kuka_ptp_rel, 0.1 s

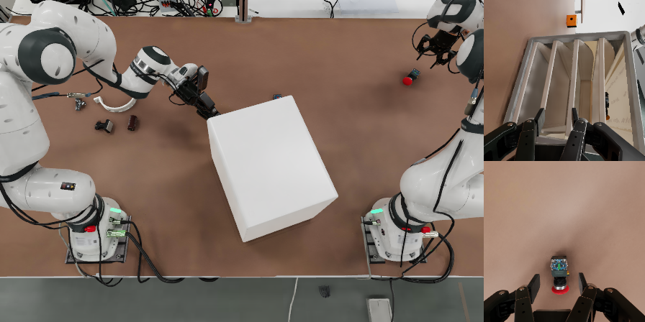R joints -11 36 -11 -94 8 129 21, 639 -760 96, -2 -1 -100, -71 -70 2, 62. L joints -4 32 -22 -120 -62 101 55, 319 103 159, -64 -74 -21, -11 -18 98, 45. Camera -206 27 1063, 37 -1 -93, 0 -100 1

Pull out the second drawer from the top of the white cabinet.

R: PTP_REL {A1 0.02, A2 -0.09, A3 -0.01, A4 -0.20, A5 -0.02, A6 0.20, A7 -0.01}
R: GRIP(62.1)
L: PTP_REL {A1 0.00, A2 0.05, A3 0.02, A4 0.04, A5 -0.02, A6 -0.05, A7 0.07}
L: GRIP(45.1)
